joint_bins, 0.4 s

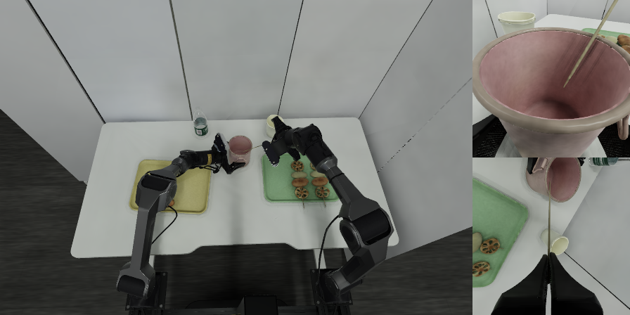R joints 23 100 -92 -5 52 -99, 431 -137 252, 54 16 -82, 67 51 54, 1. L joints -16 142 -93 83 -48 -51, 494 -4 43, 31 -86 -41, -94 -35 1, 90. Camera -96 30 1034, 50 -2 -86, -2 -100 2

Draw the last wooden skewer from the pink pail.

119 115 128 136 137 117 0 128 128 128 128 128 128 125
